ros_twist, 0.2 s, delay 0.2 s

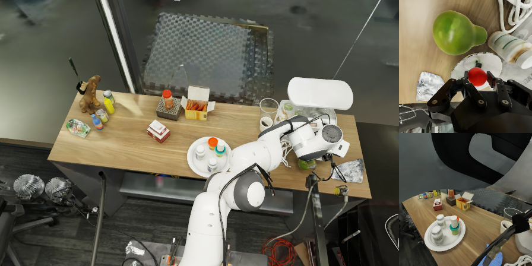R 691 -480 54, 33 -23 -91, 89 39 23, 44. Camera 5 -3 1198, 52 7 -85, 14 -99 0

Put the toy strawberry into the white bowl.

twist: {linear: {x: 0.000, y: 0.000, z: 0.000}, angular: {x: 0.00, y: 0.00, z: 0.00}}
gripper: {position: 0.058}
